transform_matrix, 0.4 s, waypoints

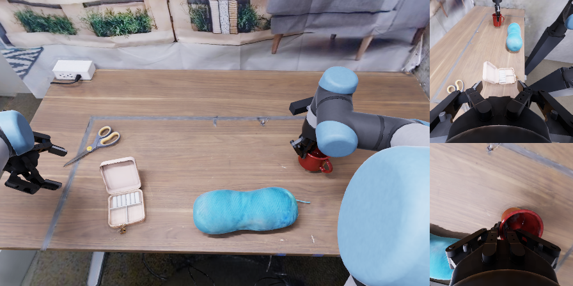R 571 -222 79, 1 0 -100, 34 -94 0, 9. L 439 416 204, 11 -66 -75, -99 -17 1, 85. Camera 91 47 795, 58 0 -81, 1 -100 0
right matrix: 0.939 0.345 0.005 0.571 0.345 -0.939 0.002 -0.222 0.006 0.000 -1.000 0.079; gripper: 0.009
left matrix: 0.131 -0.985 0.110 0.439 -0.734 -0.171 -0.658 0.416 0.667 0.005 -0.745 0.204; gripper: 0.085

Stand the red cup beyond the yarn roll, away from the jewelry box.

right matrix: 0.939 0.345 -0.002 0.571 0.345 -0.939 0.002 -0.221 -0.001 -0.002 -1.000 0.067; gripper: 0.036
left matrix: 0.130 -0.985 0.111 0.439 -0.734 -0.171 -0.657 0.416 0.666 0.004 -0.746 0.204
